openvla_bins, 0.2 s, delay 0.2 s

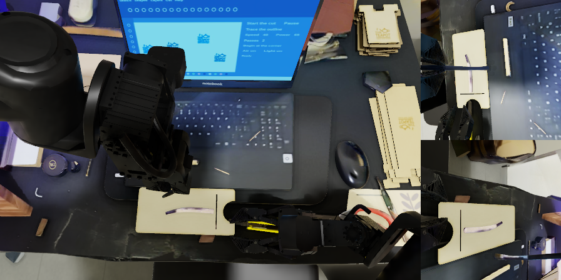R 51 187 652, -75 16 64, 3 -96 27, 25. L -65 82 525, 3 45 89, 99 11 -9, 8. Camera 716, -6 -27 -96

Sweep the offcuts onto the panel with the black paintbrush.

128 128 128 128 128 128 50 126 121 131 129 127 125 0
